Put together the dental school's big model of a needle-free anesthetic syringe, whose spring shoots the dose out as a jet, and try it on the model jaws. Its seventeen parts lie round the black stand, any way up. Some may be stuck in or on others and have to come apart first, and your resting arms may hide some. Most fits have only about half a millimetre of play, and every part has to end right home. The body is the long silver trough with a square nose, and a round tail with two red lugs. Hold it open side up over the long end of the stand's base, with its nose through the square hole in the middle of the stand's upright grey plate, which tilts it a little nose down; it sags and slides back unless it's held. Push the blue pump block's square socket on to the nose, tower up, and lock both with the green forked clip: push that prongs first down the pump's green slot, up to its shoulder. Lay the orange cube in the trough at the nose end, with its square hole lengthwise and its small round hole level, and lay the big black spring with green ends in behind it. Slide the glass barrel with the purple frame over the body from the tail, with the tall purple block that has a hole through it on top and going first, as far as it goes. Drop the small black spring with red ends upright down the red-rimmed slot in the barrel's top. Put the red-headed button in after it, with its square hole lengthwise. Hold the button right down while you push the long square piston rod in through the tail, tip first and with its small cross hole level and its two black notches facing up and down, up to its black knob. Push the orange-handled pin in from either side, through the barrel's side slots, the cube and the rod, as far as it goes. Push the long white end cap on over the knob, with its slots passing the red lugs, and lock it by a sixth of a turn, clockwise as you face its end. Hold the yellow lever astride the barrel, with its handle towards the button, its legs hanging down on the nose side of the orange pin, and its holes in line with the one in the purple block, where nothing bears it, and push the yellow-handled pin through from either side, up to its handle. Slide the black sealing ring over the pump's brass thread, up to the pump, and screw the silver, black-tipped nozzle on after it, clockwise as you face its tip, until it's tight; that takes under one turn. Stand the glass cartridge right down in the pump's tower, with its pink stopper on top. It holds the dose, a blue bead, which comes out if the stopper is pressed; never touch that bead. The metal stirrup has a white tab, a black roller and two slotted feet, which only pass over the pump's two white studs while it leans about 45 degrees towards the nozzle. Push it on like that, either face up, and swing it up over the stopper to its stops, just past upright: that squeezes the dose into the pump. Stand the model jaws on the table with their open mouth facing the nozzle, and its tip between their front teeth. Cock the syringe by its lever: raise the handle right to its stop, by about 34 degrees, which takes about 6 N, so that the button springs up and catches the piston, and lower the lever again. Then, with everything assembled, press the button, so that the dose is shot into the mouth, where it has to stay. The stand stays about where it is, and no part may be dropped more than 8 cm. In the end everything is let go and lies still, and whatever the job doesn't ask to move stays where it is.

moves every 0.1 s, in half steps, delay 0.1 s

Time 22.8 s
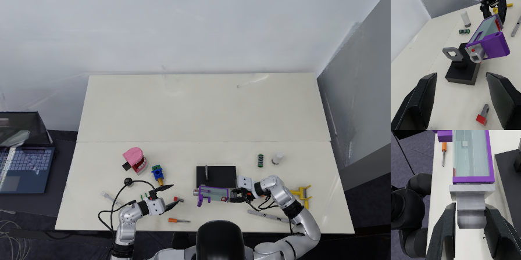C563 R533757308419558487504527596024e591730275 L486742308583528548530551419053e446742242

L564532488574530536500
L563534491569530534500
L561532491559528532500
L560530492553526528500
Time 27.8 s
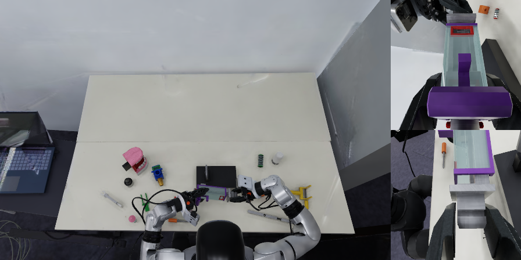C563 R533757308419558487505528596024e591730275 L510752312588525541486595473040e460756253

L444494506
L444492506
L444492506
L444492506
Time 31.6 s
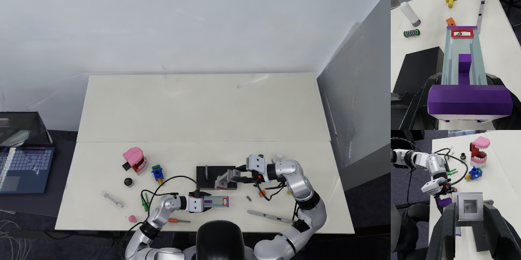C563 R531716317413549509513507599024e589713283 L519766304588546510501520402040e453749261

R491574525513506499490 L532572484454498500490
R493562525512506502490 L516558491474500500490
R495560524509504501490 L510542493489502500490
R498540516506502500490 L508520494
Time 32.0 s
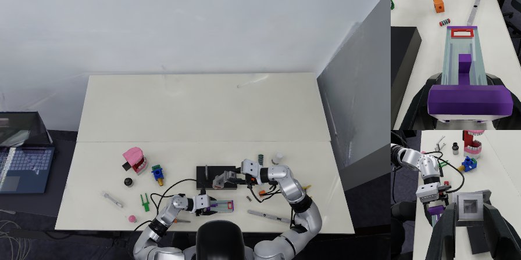C563 R529730320413548512515503599024e590722281 L522777303588547503504499400040e457752263

R500516511 L508508494
R503502507 L507502495
R502502506 L508500494
R502500506 L508500494
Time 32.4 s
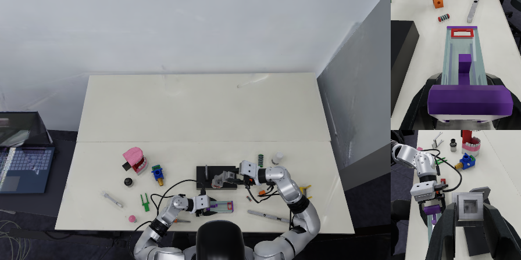C563 R529732321413548512515501599024e590724280 L522778303588547503504499400040e457753263

R502500506 L507500495
R504500505 L503500497
R503500503
hold
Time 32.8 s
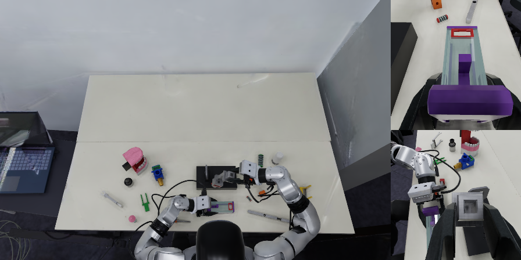C563 R529732322413548513515500599024e590724280 L523778303588547503503500400040e458753263

hold
hold
L500504500
L500508500
L500508500
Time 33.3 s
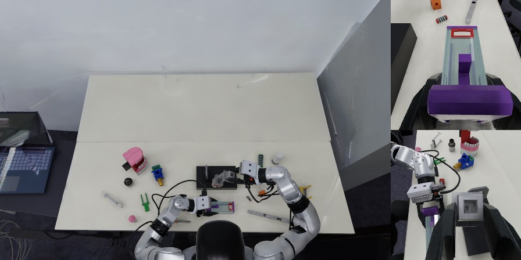C563 R529732322413548513515501599024e590724280 L523778302588547502503500400040e458753263

L500506500
hold
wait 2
L498500501498498501514
L498500501498498501514
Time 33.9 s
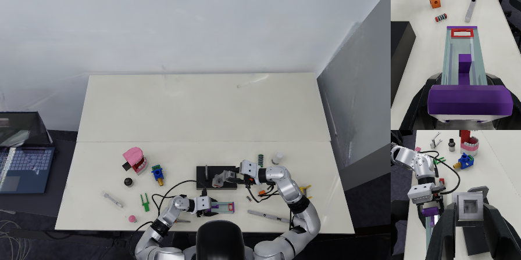C563 R530732322413548513516500599024e590724280 L523779302588547502502500400041e458753262

L500500500500500500512
hold
hold
hold
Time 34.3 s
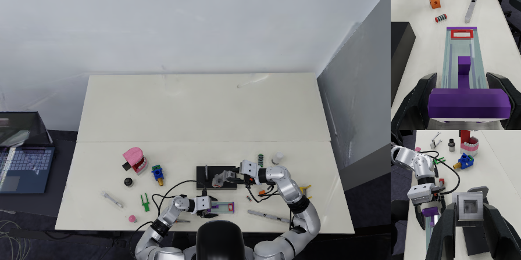C563 R530732322413548513516500599024e590725280 L523779302588547502502500400053e458753262

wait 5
R493508505499508507490 L494484500
R489516511499514513490 L491470499
R482520514499522522490 L487450499
R478518514500524526490 L487442499
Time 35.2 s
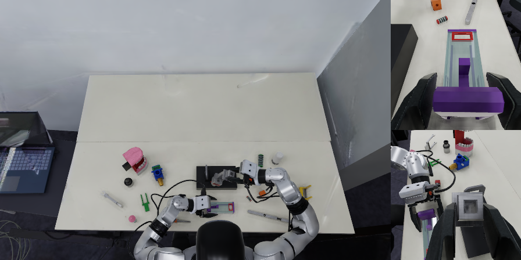C563 R529735324412543521525503597024e589729278 L522775302588547502503500400053e457752263

R475514513501526528490 L487422501498494496500
R478510514503528527490 L491408504497490493500
R478506516504530529490 L491384508495482487500
R481506517505530528490 L487368514493478483500
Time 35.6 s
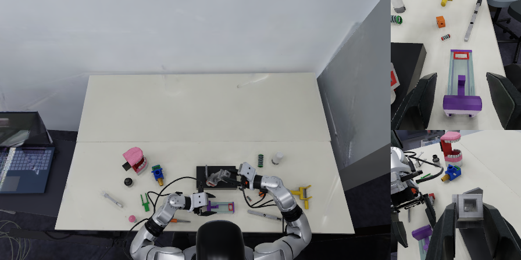C563 R525739325410528534538510592024e586739273 L520760303590543506507498400053e455749266

R484514518503532527490 L481362521488472477500
R487524516498532525490 L479366526485466474500
R488532518494534522490 L478386529484464472500
R487542516491534519490 L478408529482464473500
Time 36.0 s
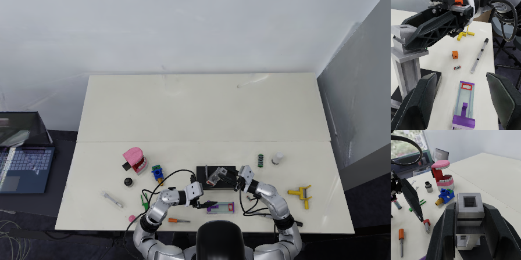C563 R522737328414507551551516584024e580748267 L518735308594528521524491403053e458748273

R485550517490534517490 L478440529484468477500
R485558515487532516490 L480458526486474482500e507488521
R479564513485528515490 L483468522486476482500
R474576511482526514490 L491460521487478479500
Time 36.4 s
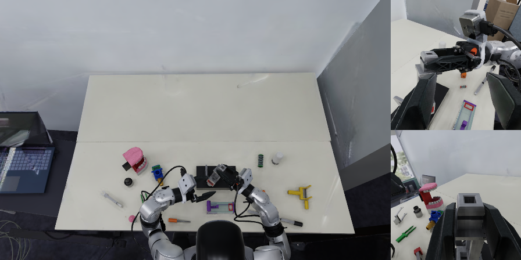C563 R522735332427487567563524574024e572755262 L515725313591519537541479411053e462747279

R472582505479518507490 L493456529484468472500
R468590502475512502490 L491456536482462467500e467494479
R470592495469502494490 L497462545478452457500e479508472
R470594491467496488490 L499468555477444456500
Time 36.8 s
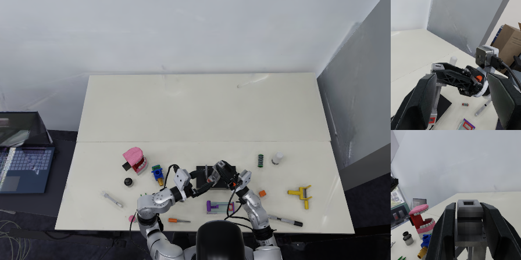C563 R522734335439473574569529567024e565758259 L513719320582507557556463425053e463748278

R470596486464492482490 L507494562479442457500
R470596486464490482490 L507524569479440461500
R470596486464490482490 L505560568485448474500
R470596486464490482490 L504578561491458484500
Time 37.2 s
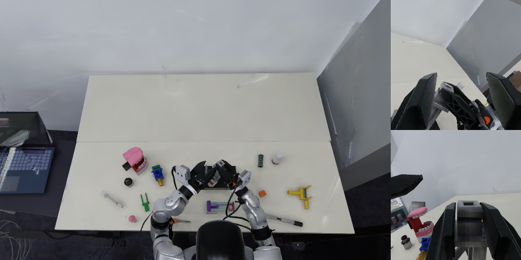C563 R522734335439473575569529567024e565758259 L514721331559498581563438453053e472755273

R470596486464490482490 L506578545497472493500
R470596486464490482490 L508570535500482496500
R470596486464490482490 L510552524502490499500
R470596486464490482490 L512546519501494497500
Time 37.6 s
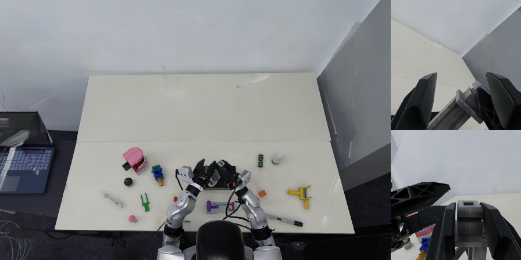C563 R522734335439473575569529567024e564758259 L514735338545498589566433465053e480760264

R470596486464492482490 L512524508
R470596486464490482490 L512510502
R470596486464490482490 L512498497
R470596486464490482490 L511498495
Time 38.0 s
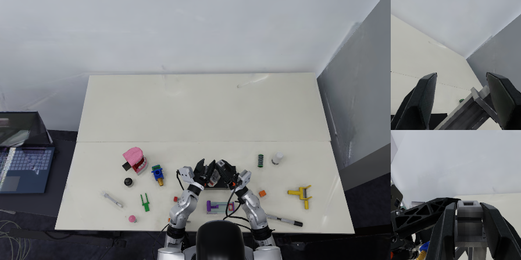C563 R522734335439473575569529567024e564758259 L514738340544498590566433467053e481761262

R470596486464490482490 L511498495
R470596486464490482490 L511498495
R470596486464490482490 L509498496
R470596486464490482490 L509498496
